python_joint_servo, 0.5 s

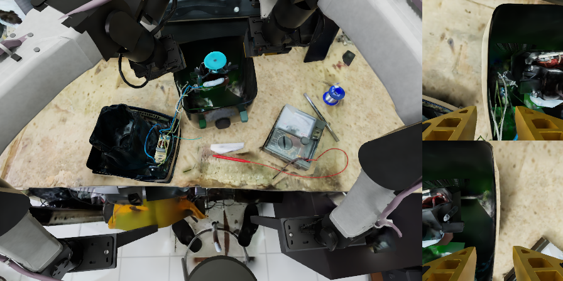R joints 19 115 117 -75 1 15, 421 -174 209, 29 10 -95, 9 -99 -7, 29. L joints -36 117 115 -63 -3 -45, 400 41 199, 38 -20 -90, 12 -96 26, 30. Camera 75 -26 611, 32 -4 -95, -8 -100 1
right.servo_j([0.339, 2.005, 2.049, -1.310, 0.009, 0.257])
right.gripper.move(0.029)
left.servo_j([-0.630, 2.037, 2.008, -1.105, -0.049, -0.785])
left.gripper.move(0.030)

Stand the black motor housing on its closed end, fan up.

right.servo_j([0.339, 2.005, 2.046, -1.324, 0.009, 0.282])
right.gripper.move(0.030)
left.servo_j([-0.629, 2.008, 2.000, -1.106, -0.041, -0.808])
